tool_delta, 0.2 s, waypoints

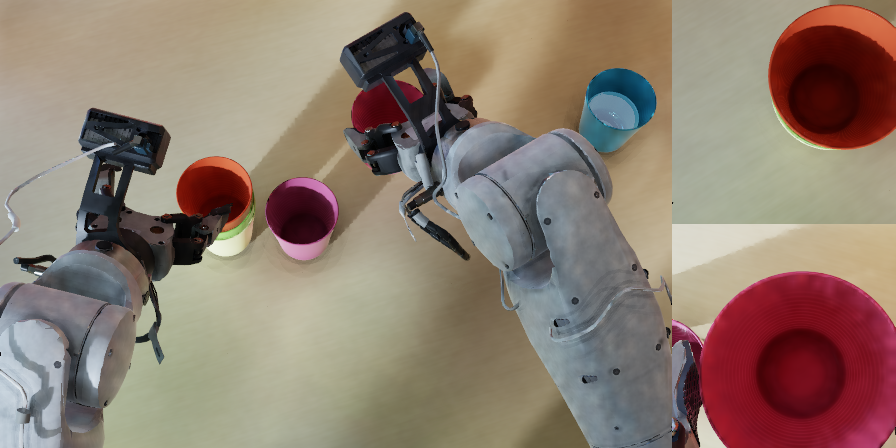R 50 847 435, -42 65 64, 83 -1 55, 84. L -161 869 355, 19 64 74, 97 0 -25, 102. Camera 1037, 0 94 35, 100 0 0

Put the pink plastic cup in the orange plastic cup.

R519480493502501498482 L484476479500500500501
